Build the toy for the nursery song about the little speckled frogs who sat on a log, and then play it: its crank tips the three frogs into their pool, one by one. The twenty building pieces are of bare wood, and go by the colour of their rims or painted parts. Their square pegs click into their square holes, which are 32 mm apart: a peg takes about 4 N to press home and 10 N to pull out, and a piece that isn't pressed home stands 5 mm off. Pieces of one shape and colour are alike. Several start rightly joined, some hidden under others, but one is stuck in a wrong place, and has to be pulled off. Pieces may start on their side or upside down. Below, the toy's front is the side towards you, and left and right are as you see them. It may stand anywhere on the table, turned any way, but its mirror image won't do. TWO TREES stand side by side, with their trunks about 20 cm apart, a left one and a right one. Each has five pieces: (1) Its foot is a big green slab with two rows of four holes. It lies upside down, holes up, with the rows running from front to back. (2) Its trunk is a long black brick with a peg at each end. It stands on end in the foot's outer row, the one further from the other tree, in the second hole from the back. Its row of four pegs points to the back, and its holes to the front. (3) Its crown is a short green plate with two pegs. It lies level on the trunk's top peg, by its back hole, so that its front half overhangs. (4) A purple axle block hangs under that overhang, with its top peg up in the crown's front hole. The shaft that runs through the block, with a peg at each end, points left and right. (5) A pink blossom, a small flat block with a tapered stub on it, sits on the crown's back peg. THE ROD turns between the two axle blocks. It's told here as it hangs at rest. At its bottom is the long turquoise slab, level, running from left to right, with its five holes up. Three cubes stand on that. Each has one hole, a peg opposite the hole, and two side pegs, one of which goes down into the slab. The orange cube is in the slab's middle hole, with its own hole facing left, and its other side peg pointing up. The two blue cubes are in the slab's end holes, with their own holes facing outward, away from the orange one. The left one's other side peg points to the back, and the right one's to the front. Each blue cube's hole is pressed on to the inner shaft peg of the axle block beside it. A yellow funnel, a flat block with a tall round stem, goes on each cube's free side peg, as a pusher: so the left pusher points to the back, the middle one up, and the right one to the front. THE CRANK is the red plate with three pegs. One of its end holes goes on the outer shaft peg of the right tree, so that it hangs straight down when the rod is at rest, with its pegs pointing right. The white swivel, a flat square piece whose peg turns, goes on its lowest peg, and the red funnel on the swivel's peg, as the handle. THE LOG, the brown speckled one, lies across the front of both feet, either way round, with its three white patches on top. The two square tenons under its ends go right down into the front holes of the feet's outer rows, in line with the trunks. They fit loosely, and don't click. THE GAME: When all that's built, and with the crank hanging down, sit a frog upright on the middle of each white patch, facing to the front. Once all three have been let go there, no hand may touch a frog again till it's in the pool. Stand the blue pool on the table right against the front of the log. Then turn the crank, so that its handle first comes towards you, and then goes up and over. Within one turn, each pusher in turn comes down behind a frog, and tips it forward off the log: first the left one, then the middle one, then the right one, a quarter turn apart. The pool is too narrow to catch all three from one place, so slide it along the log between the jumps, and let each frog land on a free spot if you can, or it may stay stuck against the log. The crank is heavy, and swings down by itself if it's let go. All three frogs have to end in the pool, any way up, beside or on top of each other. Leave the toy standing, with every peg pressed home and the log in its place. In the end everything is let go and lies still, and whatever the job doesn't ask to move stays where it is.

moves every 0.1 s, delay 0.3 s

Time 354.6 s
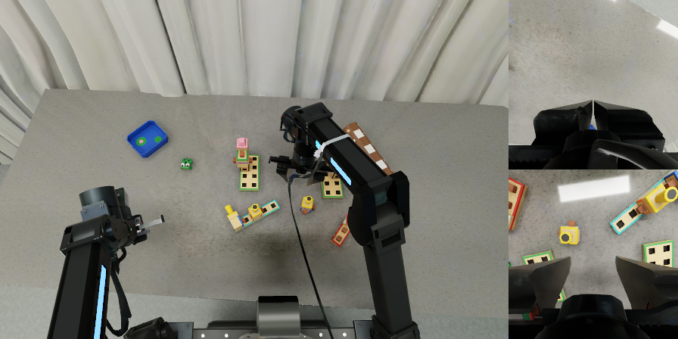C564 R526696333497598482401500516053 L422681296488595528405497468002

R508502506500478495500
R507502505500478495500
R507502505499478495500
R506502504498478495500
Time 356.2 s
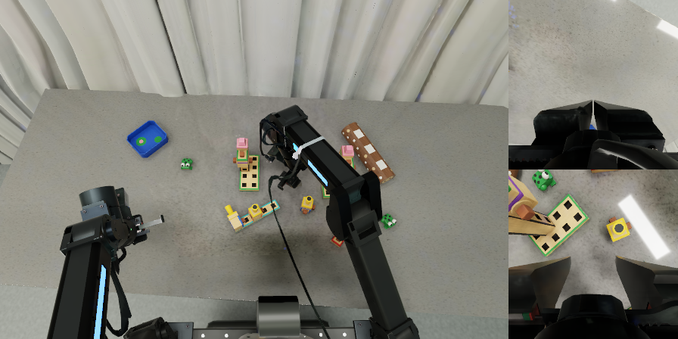C564 R533700338536593492440516421053 L422681296488595528405497468002

R493515486490486496500
R494511488492490497500
R496509489494494498500
R497508490495496498500
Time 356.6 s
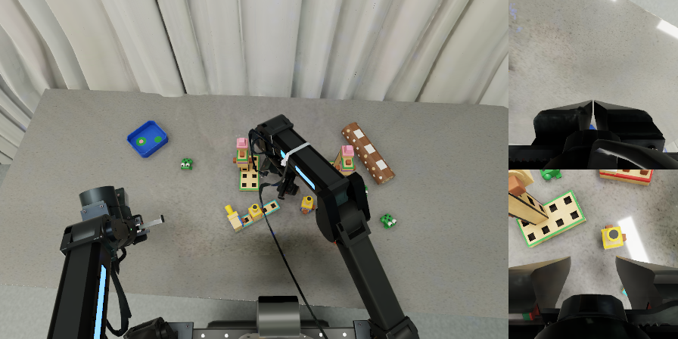C564 R531705335544589490461509408053 L422681296488595528405497468002

R497508491495497499500
R497508492496497499500
R498507492496498499500
R498507493496498500500
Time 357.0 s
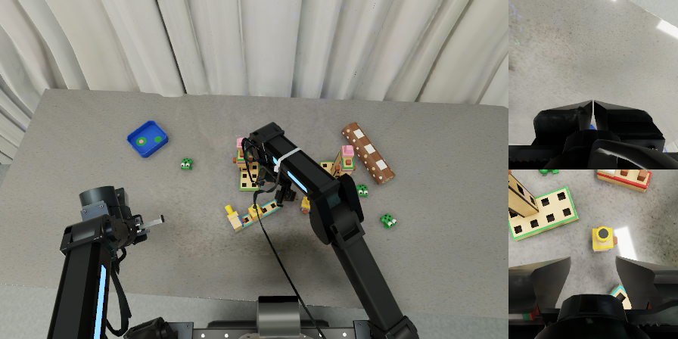C564 R529708331547587489469504405053 L422681296488595528405497468002

R499508493497498500500
R500508494497499500500
R499505496
R499502498
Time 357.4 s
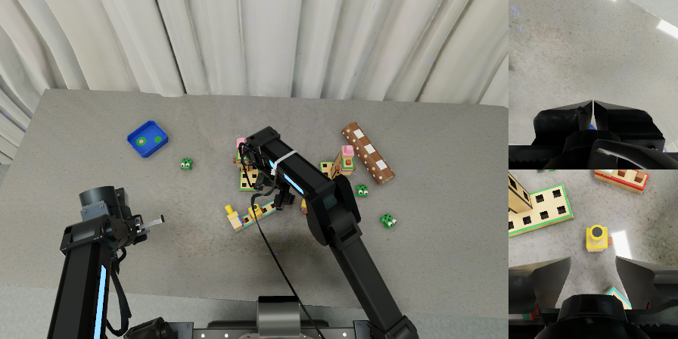C564 R529710329549586487472501404053 L422681296488595528405497468002

R499502498
R499502498
R499502498
R499502498
R499501498
R499501498
R500504498
R502507497
R504511496
R506513497
R507513499
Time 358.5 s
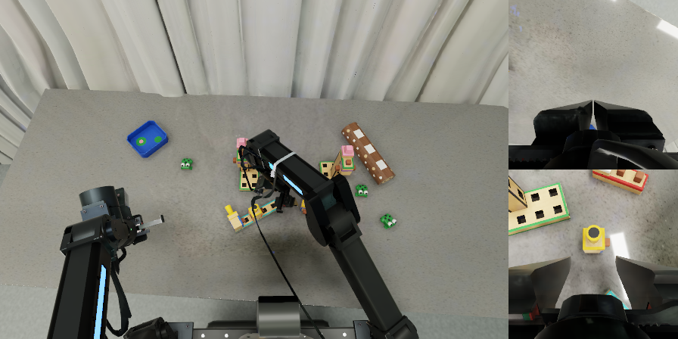C564 R529712328550586486473500404053 L422681296488595528405497468002

R506511500
R504507501
R504505501
R504505500
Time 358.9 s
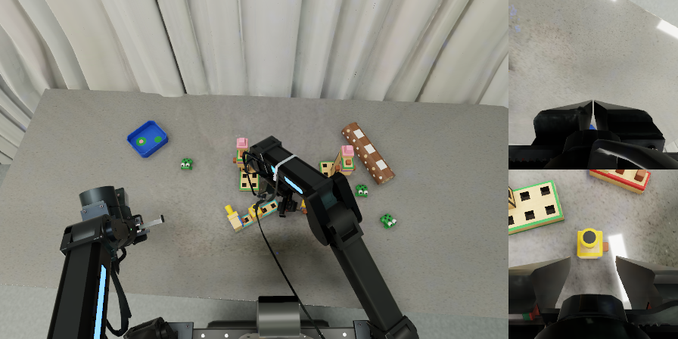C564 R532717326550585485473499404053 L422681296488595528405497468002

R505506500
R504504501
R504504501
R504505500
